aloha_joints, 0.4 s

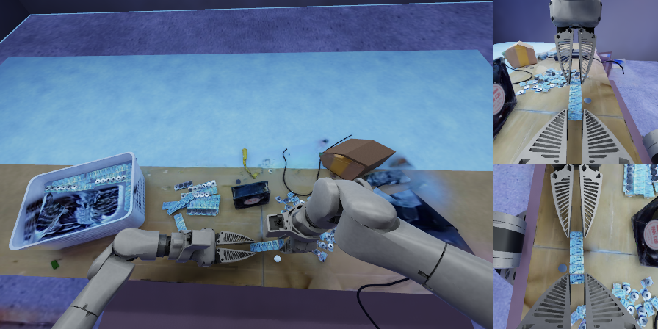R joints 16 -33 -103 -82 26 -36 60, 551 -78 61, -2 21 -98, 99 11 0, 25. L joints 37 33 43 -55 -24 -11 -68, 540 20 36, 10 -90 -43, -99 -11 0, 26. Camera 394 -9 759, 52 6 -85, 4 -100 -4
[0.647, 0.579, 0.752, -0.963, -0.419, -0.191, -1.181, 0.21, 0.280, -0.583, -1.795, -1.436, 0.460, -0.634, 1.054, 0.21]

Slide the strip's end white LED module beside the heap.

[0.631, 0.594, 0.801, -0.964, -0.457, -0.200, -1.164, 0.00, 0.133, -0.756, -1.699, -1.292, 0.564, -0.218, 1.068, 0.00]
